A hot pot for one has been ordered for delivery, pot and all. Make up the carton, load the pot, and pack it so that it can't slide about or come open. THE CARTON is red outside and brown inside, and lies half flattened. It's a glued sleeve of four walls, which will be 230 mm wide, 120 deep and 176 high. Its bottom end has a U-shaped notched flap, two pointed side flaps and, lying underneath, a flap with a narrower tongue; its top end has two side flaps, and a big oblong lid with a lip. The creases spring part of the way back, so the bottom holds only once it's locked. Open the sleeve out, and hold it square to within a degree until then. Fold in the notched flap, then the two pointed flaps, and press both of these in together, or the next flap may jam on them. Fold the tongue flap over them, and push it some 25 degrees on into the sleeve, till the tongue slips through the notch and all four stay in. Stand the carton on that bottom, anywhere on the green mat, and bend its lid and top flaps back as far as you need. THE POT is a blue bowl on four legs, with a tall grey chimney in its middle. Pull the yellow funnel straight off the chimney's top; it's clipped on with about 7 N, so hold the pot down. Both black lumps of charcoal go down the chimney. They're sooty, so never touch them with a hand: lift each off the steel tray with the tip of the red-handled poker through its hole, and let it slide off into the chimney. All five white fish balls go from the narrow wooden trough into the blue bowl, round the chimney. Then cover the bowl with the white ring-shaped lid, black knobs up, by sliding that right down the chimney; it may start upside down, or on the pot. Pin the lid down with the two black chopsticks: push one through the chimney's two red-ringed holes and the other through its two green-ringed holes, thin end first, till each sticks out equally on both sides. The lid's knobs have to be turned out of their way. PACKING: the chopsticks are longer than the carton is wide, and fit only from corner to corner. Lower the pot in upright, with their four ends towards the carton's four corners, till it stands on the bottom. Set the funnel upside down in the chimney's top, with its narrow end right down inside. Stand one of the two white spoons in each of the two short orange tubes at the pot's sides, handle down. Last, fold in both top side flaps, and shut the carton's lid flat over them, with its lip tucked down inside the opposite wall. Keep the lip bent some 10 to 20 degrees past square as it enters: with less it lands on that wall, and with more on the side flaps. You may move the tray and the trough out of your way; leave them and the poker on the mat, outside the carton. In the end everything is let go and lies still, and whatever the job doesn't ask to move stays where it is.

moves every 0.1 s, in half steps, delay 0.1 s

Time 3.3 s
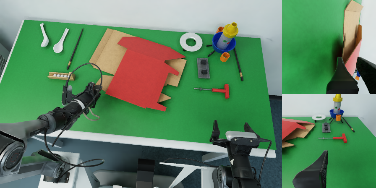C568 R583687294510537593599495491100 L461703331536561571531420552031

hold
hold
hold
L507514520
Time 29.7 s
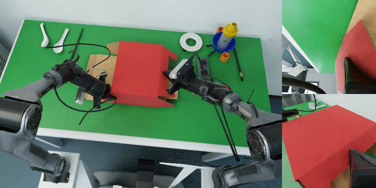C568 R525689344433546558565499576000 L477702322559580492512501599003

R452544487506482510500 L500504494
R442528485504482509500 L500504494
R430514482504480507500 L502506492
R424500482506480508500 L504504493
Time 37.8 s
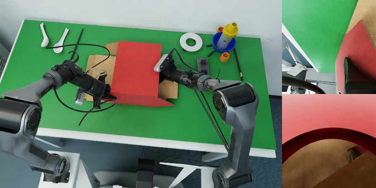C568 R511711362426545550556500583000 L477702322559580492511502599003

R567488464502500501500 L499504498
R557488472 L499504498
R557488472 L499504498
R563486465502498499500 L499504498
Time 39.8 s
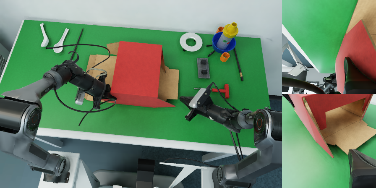C568 R544707323432548556564501577000 L477702322559580492512501599003

R469504430502508501500 L499504498
R450510437504506501500 L499504498
R462508457504504501500 L499504498
R465510493 L499504498
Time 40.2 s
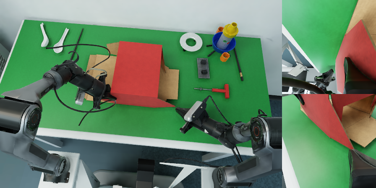C568 R538708312434547559567501574000 L477702322559580492512501599003

R456516519500498500500 L499504498
R459512545500490500500 L499504498
R475504572502488501500 L499504498
R490504555500490500500 L499504498
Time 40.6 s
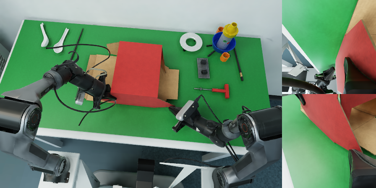C568 R532710315434547559566500575000 L477702322559580492512501599003

R480504551499484498500 L499504498
R467504553499478498500
R472504542496482499500 L499504498
R458504534496482499500 L499504498
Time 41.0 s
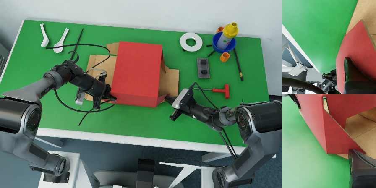C568 R528709327429546553559499581000 L477702322559580492512501599003

R445504527498482499500 L499504498
R451502520498486499500 L499504498
R451502506498490499500 L499504498
R452500495500494500500 L499504498
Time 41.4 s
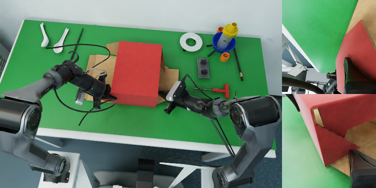C568 R521710332425547547553500585000 L477702322559580492512502599003

R451500491 L499504498
R463500490 L499504498
R468500489 L499504498
R467500491 L499504498
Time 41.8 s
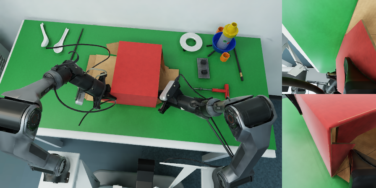C568 R516710332425547547554501584000 L477702322559580492512502599003

R467500491502494499500 L499504498
R470500490502494499500 L499504498
R472500490502494499500 L499504498
R470498490502494501500 L499504498
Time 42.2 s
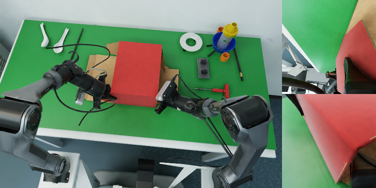C568 R512710332426548547554501584000 L477702322559580492512501599003

R470498490502494501500 L499504498
R476498489502494501500 L499504498
R482498491502494501500 L499504498
R484498490502494501500 L499504498
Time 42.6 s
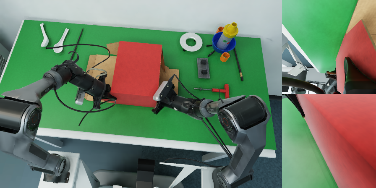C568 R510710332426548547554501584000 L477702322559580492512501599003

R486498490502492499500 L499504498
R486498490502492499500 L499504498
R486498490502492501500 L499504498
R487498488502492501500 L499504498
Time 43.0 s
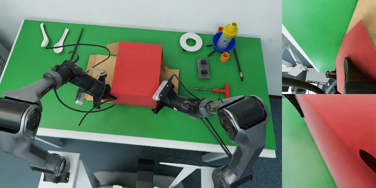C568 R510710332426548548555501584000 L477702322559580492512501599003

R487498488502492501500 L499504498
R487498488502492501500 L499504498
R487498488502492501500 L499504498
R487498488502492501500 L499504498
R487498488502494501500 L499504498
R488498491502494501500 L499504498
R490498491502494501500 L499504498
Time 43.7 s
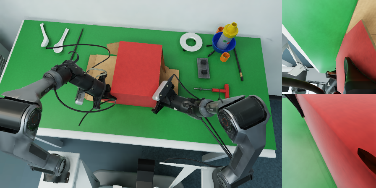C568 R510710332426548547554501584000 L477702322559580492512501599003

R519496492502496501500 L499504498
R549494494504498501500 L499504498
R573494497 L498504499
R591490501501504502500 L494502498497500495499
R598484505501506502500 L490500499497500489499
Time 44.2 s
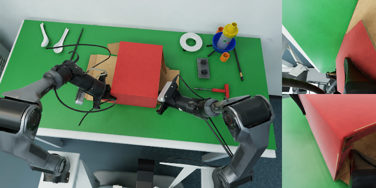C568 R515710331424546546552500586000 L477702321559580491513501599003

R596482505501508502500 L488498499496500482499
R589466507499508502500 L488496499497498481499
R583454506499510502500 L485496500497498479499
R577446506499510504500 L486496498497498481499
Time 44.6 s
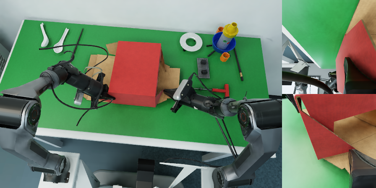C568 R529705332424544548553499585000 L476701322566575490514501599003

R583466506499510504500 L490496499497498487499
R587484507499508504500 L492496498498498493499
R583494507501506504500 L494496498
R566496507503506505500 L496496499
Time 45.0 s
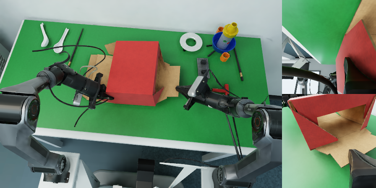C568 R541700333425543550555500584000 L475701322571570490514501599003

R544512507503506505500 L496496499
R529526508501506504500 L496496499
R521530508503506503500 L496496499
R520526510503506503500 L496496499
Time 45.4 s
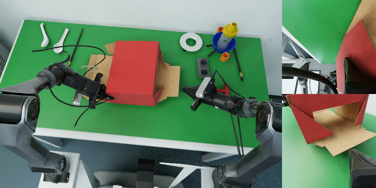C568 R545702333423540549554501584000 L475701322571570490514501599003

R520520511503508503500 L496496499
R520518511501508502500 L497498497
R519516513501510502500 L499498498
R521516514503510503500
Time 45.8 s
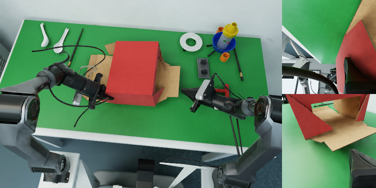C568 R546706333422539549553501585000 L475701322571570489514501599003

R521516514503510503500
R520510511502510501500
R518504511502508501500
R518500511502508501500
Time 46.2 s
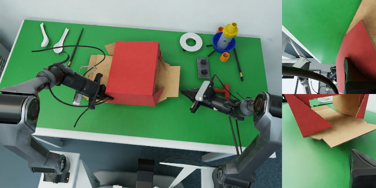C568 R546708333422538549554501584000 L475701321571570489514501599003

R518500511500508500500
R518500509500508500500
R518500509500510500500
R518502509500510500500
R518502509500508500500
R516502508500508500500
R516500508500508500500
R516500508500508500500
R516500508500508500500
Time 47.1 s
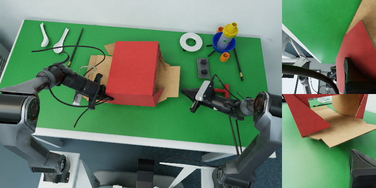C568 R546708334422537550554500584000 L475701321571569489514502599003

R516500508500508500500
R516500508500508500500
R515500506500508500500
R511500505
R506502502
hold
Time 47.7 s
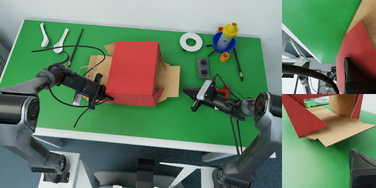C568 R548708335423537552556500583000 L475701321571569489514502599003

hold
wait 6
R476504496496496499500
R453506496497494497500
R441500495495494495500
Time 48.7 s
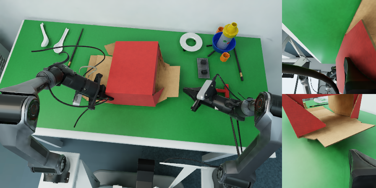C568 R548708335424537553557500582000 L475701321571569489513502599003

R437492496495494495500
R452470495497496497500
R462450496
R460444496
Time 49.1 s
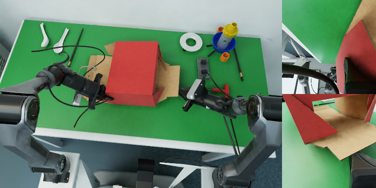C568 R538706334423540549554500584000 L475701321571569489513502599003

R452446494
R447456490
R449466491
R455472492
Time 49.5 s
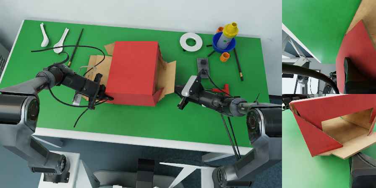C568 R532700334424542549554500584000 L475701321571569489513502599003

R461474492
R459470491503494505500
R455468490504492507500
R455466492506492508500
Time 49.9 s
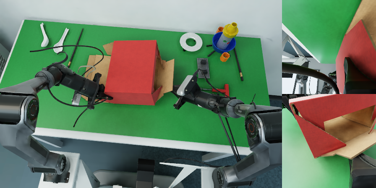C568 R530700333426545550557501582000 L474701322571569490512502599003

R456466495507492506500
R460468496507492506500
R460468496507492506500
R461468498507494506500
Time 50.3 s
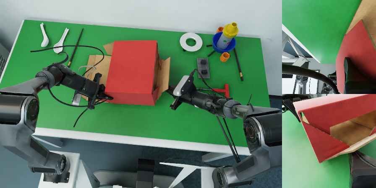C568 R526699333426545550556501583000 L474701322571570490512502599003

R467470500507494506500
R471472499507494506500
R473472499509492506500
R473472499509492504500
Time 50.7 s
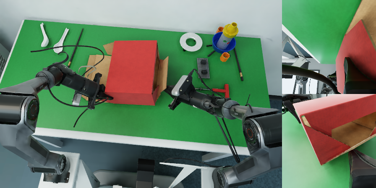C568 R525698333426545550557502582000 L474701322571570490512502599003

R473472499509492506500
R473472499509492506500
R474472497509490506500
R474472497509490506500
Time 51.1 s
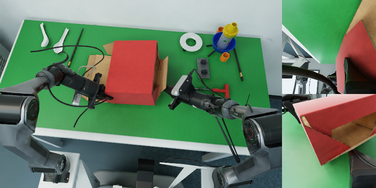C568 R525698333426545551557502582000 L474701322571570490512502599003

R474472497509492506500
R474472497509492506500
R474472497509490506500
R452474500509488506500
R433476503509484506500
R417476503509484506500
R415480500507488504500
R418482497505490503500
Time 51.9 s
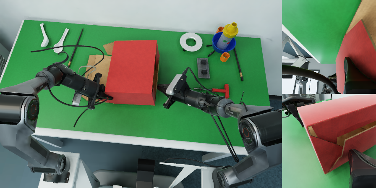C568 R518697333424543549555502584000 L474701322571570490512502599003

R419482493505492503500
R414480490507490506500 L503498497
R408482482507486506500 L506498493
R400482478509482506500 L508498492502508499499
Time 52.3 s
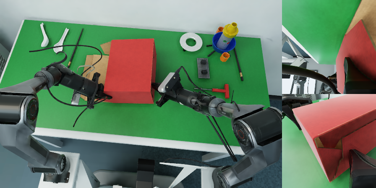C568 R513698336427545552559502581000 L473701323571570492509503600003

R398482473509480506500 L510498492502508499499
R417480476509482506500 L510498492503508497499
R444484479507486506500 L510498492501508498499
R463490484505488503500 L510498492501506498499
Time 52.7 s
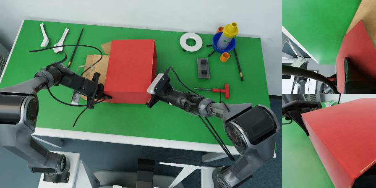C568 R504697334425543550556501583000 L473701323571570491510502599003

R465490484503488503500 L510498492
R491486485503490503500 L510498492
R516482486502490501500 L510498492
R541480486502492501500 L510498492
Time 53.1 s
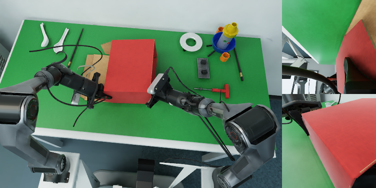C568 R504697334424543550555501583000 L473701322571570491511502599003

R557478488 L505498495
R568478495501498498500
R571482496
R572480494497500495500
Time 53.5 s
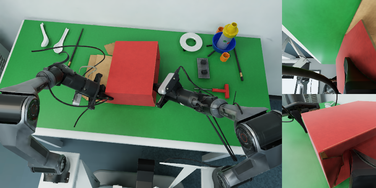C568 R514694333424543549554500584000 L475701321571570489514501599003

R568478495
R551476495499500498500 L497500505
R561464496496504493500 L496500507
R576448495493508488500 L496500507
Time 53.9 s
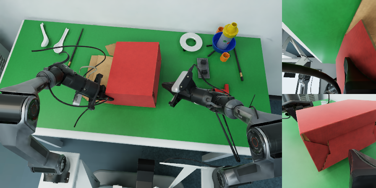C568 R524692333425545549555500583000 L475701321571569488515502599003

R559460497494506490500 L496500507
R533478500498502493500 L496500507
R511488505 L496500507
R502486509 L496500507
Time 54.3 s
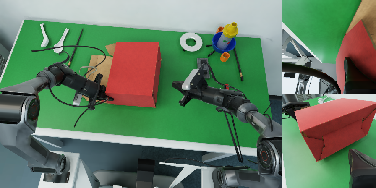C568 R534688332429550549558502582000 L475701321571569488515502599003

R500486508 L496500507
R500486508 L496500507
R500486508 L497500505
R500486508 L497500503
R500486508 L499500504
R500488506 L499500504
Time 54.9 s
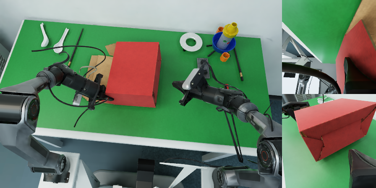C568 R534687332429550549558502582000 L475701321571569488515502599003

R499492502 L497500503
R500496500 L497500503
L499500504
L499500504
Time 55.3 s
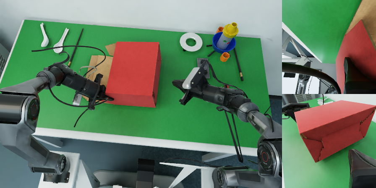C568 R534686333429549550557500582000 L475701321571569488515502599003

L497500503
L497500503
L499500504
L497500503
L497500503
L499500504
L499500504
L497500503
L497500503
L499500504
L499500504
R505496497506516500500 L497476503
R508490492514530502500 L497450503
R514488487516540502500 L499434510510504503499
R519488484516546502500 L498430516522512504499
R530482481509546498500 L500448525533520507499
